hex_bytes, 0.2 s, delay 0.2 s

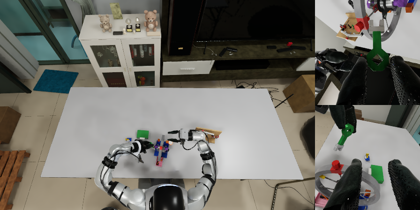R 73 901 300, -97 23 9, 5 -18 98, 30. L -41 913 256, 70 64 31, -68 48 55, 25. Camera 1169, 0 87 49, 100 0 0

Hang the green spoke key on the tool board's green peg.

8007F87FC8008008009C67558157F581A7E1B5DFFF
